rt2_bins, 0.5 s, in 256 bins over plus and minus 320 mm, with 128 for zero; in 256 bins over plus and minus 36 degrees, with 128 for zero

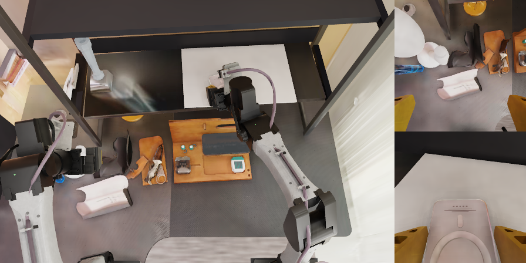R 517 -85 276, 84 25 -48, 28 -96 0, 65. L 276 315 314, 45 -2 -89, 0 -100 3, 94. Camera -3 -4 1089, 41 0 -91, -1 -100 0

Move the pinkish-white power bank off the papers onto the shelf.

0 128 128 144 129 126 128 188 128 128 128 128 128 128 0
